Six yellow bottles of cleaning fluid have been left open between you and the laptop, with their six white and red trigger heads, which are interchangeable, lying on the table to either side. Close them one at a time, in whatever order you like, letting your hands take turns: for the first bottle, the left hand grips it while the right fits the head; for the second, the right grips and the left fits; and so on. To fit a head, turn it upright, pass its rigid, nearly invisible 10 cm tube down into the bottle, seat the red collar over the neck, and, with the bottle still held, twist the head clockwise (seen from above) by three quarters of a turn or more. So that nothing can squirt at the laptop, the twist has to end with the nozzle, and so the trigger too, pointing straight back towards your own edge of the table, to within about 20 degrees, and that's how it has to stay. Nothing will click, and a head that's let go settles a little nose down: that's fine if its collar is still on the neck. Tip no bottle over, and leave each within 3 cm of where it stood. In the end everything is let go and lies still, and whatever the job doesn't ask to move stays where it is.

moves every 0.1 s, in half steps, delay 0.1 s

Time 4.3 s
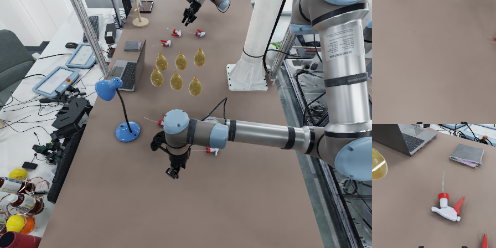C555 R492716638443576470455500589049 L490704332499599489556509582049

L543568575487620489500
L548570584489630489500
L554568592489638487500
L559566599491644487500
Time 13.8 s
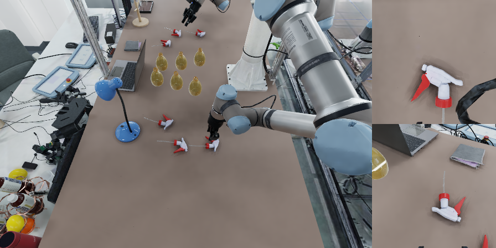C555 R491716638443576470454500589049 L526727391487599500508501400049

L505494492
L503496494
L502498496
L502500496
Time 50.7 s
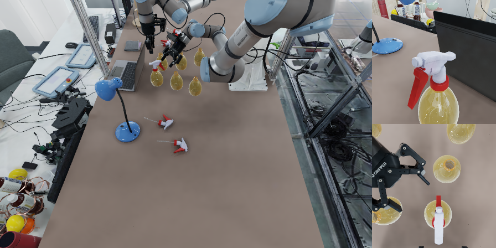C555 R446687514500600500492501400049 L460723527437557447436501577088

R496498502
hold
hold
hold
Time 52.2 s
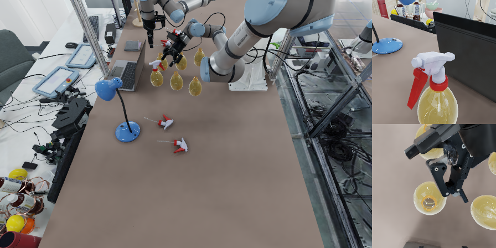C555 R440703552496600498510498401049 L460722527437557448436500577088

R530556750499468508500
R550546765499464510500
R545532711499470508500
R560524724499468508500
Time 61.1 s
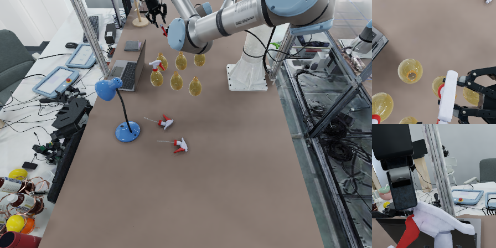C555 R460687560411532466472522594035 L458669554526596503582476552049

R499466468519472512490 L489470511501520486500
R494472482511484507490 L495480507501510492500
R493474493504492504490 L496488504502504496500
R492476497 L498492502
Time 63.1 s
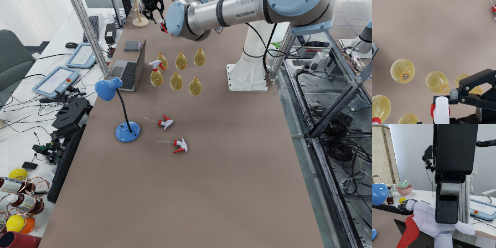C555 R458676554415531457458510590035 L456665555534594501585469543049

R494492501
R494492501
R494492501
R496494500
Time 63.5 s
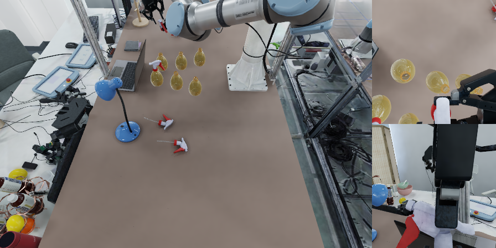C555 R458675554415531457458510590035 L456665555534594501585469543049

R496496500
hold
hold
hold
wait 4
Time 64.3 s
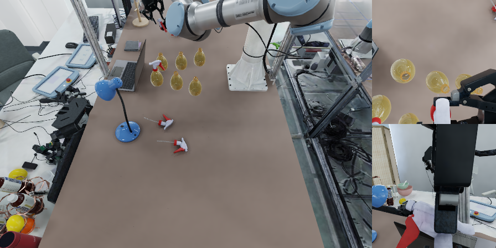C555 R457675554415531457458510590035 L456665555534594501585469543049

L502500504498500502500
L505502506
L503500506496500502460
L503498506498500502460
L502496504498500502460
L500494504
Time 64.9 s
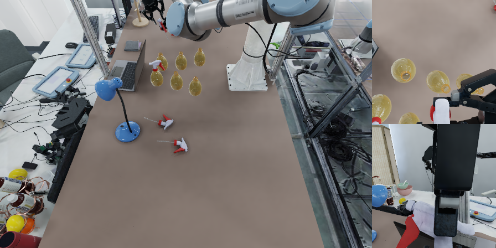C555 R457675554415531457458510590035 L456665555534594500585470544042

R502498500 L500494504500500502464
L500494504500500502480
R502498500500500500517 L500494504500500500483
R502498500500500500517 L500494504500500500483
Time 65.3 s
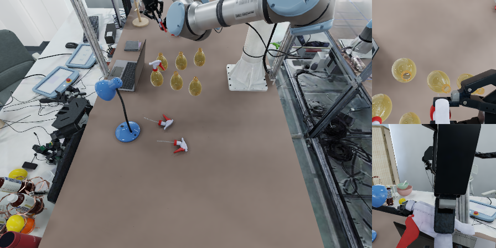C555 R457675554415530457458510590035 L456665556533594500585470544017

R502500500500500500517 L500496502500500500483
R502500500502500500517
R502502500502500500517
R502500500 L500500498
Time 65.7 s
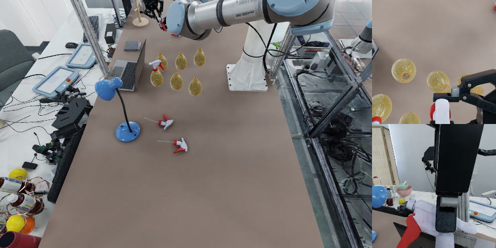C555 R457674555415530457458510590052 L457664556533595500585471544017

R531478515 L492480499
R561456529 L486458497
R588436544500500500536 L478438498
R605424553500500500535 L470422497
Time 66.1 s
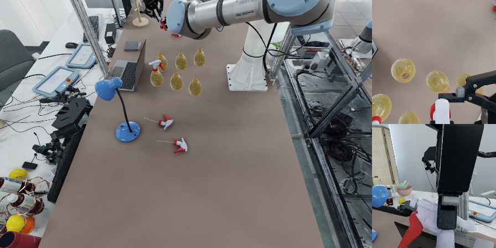C555 R461672556415531457458509590053 L456663556533594500585471544017

R584438545500500500535 L476436496
R559456531500500498535 L482454498
R534474519500500498527 L488474497
R517488509500500500512 L492486497
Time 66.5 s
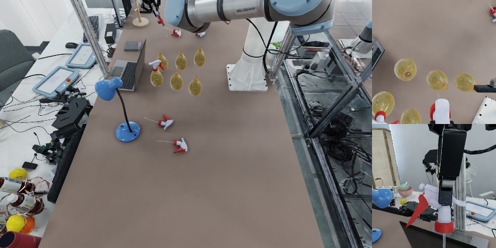C555 R471665561415531457458509590082 L454655556533594500585471544017

R508494505 L494492497
R504498502 L496496496
L496496498
hold
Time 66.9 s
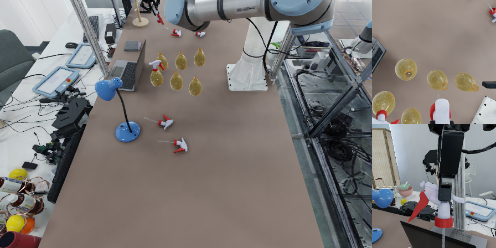C555 R473663562415531458458509590088 L453654556533594500585471544017

hold
hold
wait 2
L498520498498500504490
L493560491496502518490
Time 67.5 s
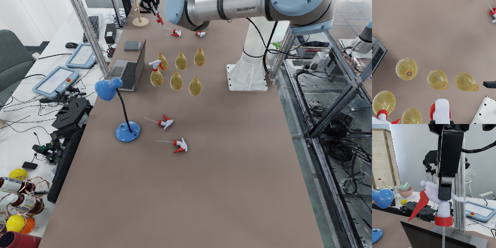C555 R473663562415531457458509590088 L453654556533594500585471544017

L487610487493502537490
L485650485495500553490
L487656489499496560490
L492630495505494554490
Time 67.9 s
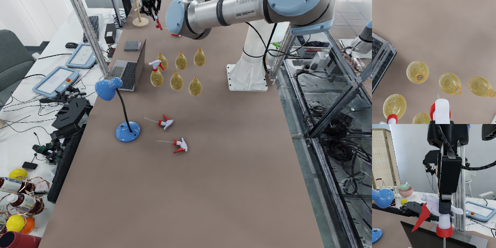C555 R473664562415531457458509590088 L451664555520598497588483544017

L496590498506494540490
L500556500504496524490
L502532500503496512490
L504518500501498506490
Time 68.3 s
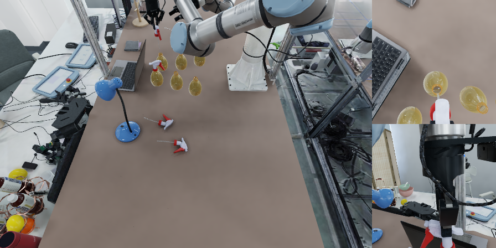C555 R473664562415531457458509590088 L450676554502600499589499545017

L504512498
L504510498
L504508498
L504506498
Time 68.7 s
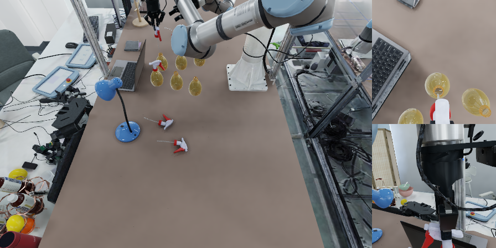C555 R473664562415531457458509590088 L450677554500600500589500546017

hold
hold
hold
R496512496500498498500
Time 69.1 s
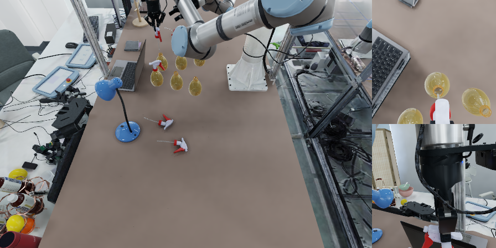C555 R473663562415531457458509590088 L450678554500600499589500546017

R487544489506492495500
R476592476511482491500
R463646467517470488500
R453694466523460484500
R446728475528450481500
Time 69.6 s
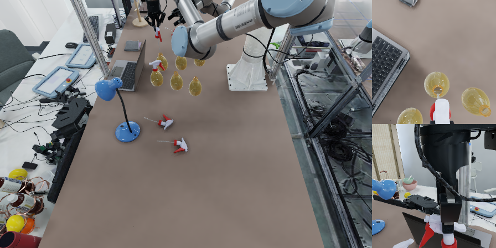C555 R470673560419535453453507588088 L450678554500600499589500546017

R445748491530444481500
R449750513530442479500
R457736532528442481500
R468708547524446482500 L498496502
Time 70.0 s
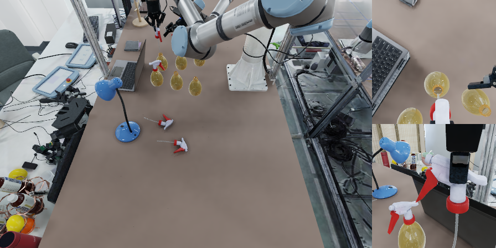C555 R463702557434547442435502576088 L450678554500600499589500546017

R479670552521452484500 L498496502
R486624545515464489500
R493580533509476493500
R496546520506486495500
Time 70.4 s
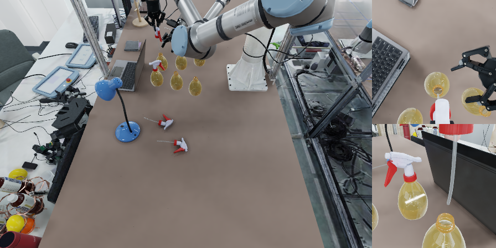C555 R460724563450557435421500561088 L450678554500600499589500546017

R499524510502492498500
R498510504
R500504502
hold
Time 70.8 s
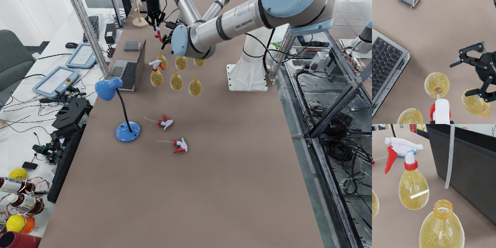C555 R460728565453559434418500558088 L450677554500600499589500546017

hold
hold
hold
hold
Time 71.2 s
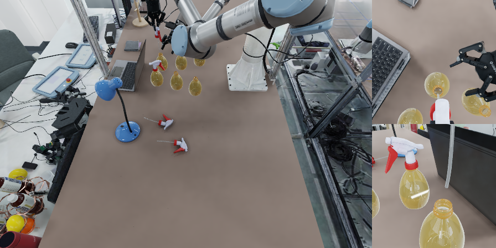C555 R460728565454559434418500557088 L450677554500600499589500546017

R493510493
R480536480
R462568459
R451598440
R447616424
R449612422
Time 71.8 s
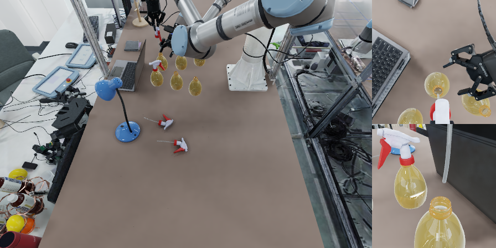C555 R456735561454559434418500558088 L450677554500600499589500546017

R462592433
R476562452
R487538471
R497520484
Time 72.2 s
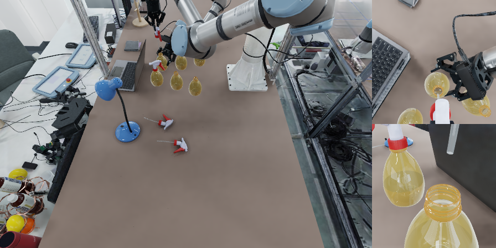C555 R450746553454559434418500558088 L450677554500600499589500546017

R501512492
R503506494
R504504496
R504504496
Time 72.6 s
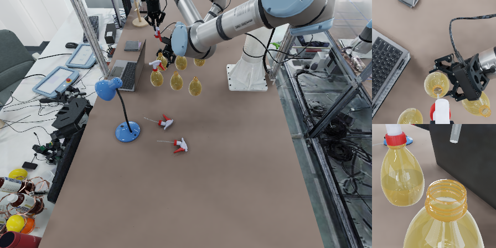C555 R450747552454559434418500558088 L450677554500600499589500546017

R502502498
hold
hold
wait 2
R500498500500500500472
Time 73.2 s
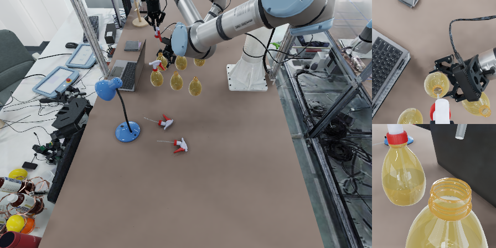C555 R450748552454559434418500557088 L450677554500600499589500546017

R500498500500500500473
R500498500500500500472
hold
R500500502500500500477
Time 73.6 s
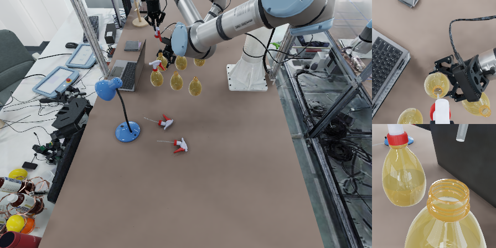C555 R450748552454559434418500557084 L450677554500600499589500546017

R500500502500500500477
R500502502500500500477 L498538500
L498618502
L502700500
L508720497
L508678497
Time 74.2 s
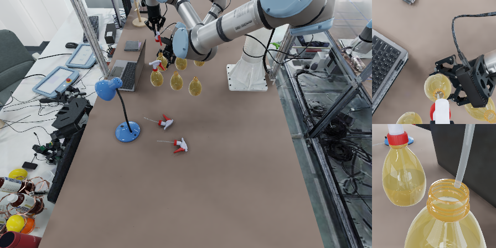C555 R450748552454559434418500557084 L450688554500600499589500546017

L508620497
L506568497
L504536498
L502518500
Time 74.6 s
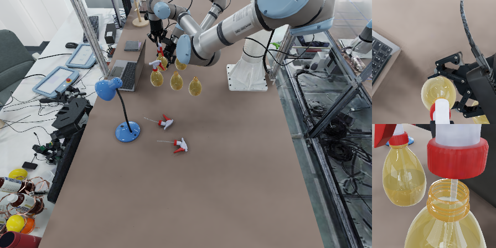C555 R450748552454558433418500557084 L451706554500600499589500546017

L502508500
hold
hold
L500494500
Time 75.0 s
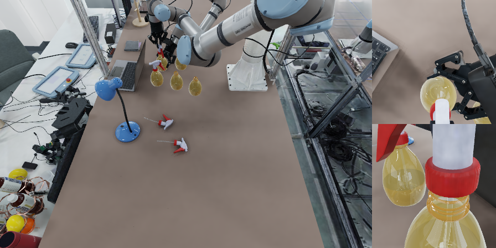C555 R450748552454558433418500557084 L451708554500600499589500546017

L500494500
L500494500
L498494502
L498494502
L498496500
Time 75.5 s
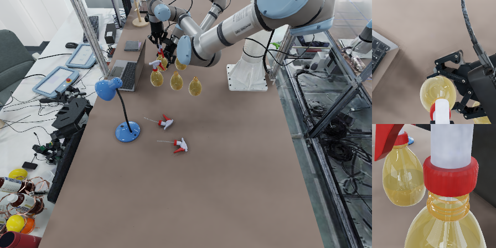C555 R450748552454558433418500557084 L451708554500600499589500546017

L498496502
L498496502
L498496500
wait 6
L500504500
L502510500
L504512502
L504512502
L504512500
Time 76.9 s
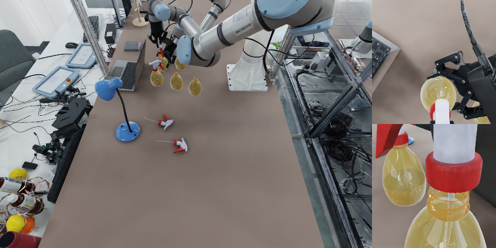C555 R450748552454558433418500557084 L451707554500600500589500546017

L504510500
L504508500
L504508498
L502506498
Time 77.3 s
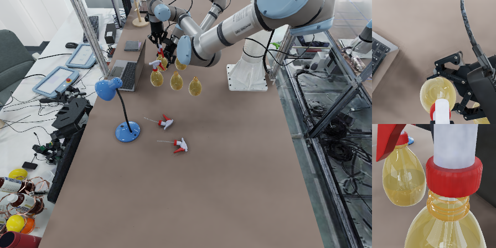C555 R450748552454558433418500557084 L451708554500600500589500546017

L502504498
L500504498
hold
hold
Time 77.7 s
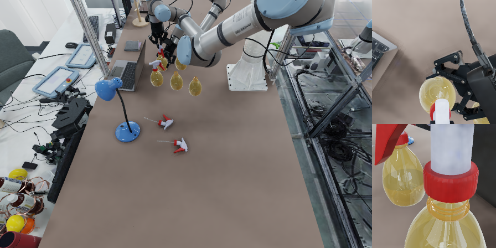C555 R450748552454558433418500557084 L451708554500600499589500546017

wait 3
L500500500
L500502498
hold
L500504498
L500506498
L500506500
L500508500
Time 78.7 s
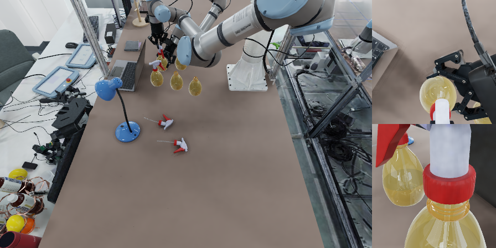C555 R450748552454558433418500557084 L451709554500600499589500546017

L502510502
L502510502
L502508502
L502508500
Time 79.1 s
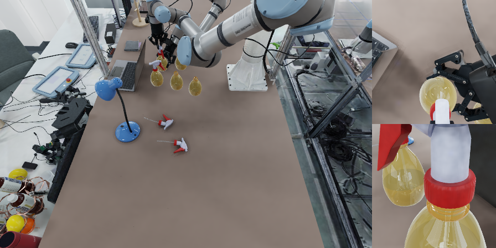C555 R450748552454558433418500557084 L451710554500600499589500546017

L500508500
L500508500
L500506502500546500490
L500506502500594500490
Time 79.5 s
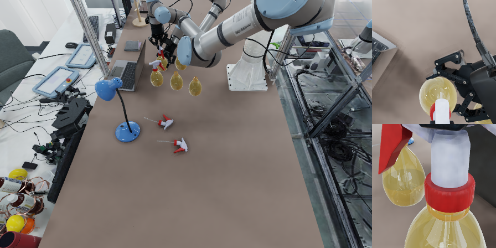C555 R450748552454558433418500557084 L451711554500600499589500546017

L500504504500636500490
L500502504500666500490
L502500504500680500490
L503498506500688500490
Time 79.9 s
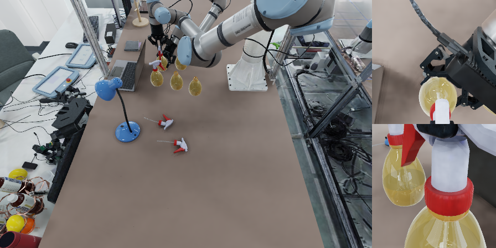C555 R450748552454558433418500557084 L451711554500600500600500499017

L503498506500694500490
L503498506500700498490
L502498504500704498490
L502498504500710500490
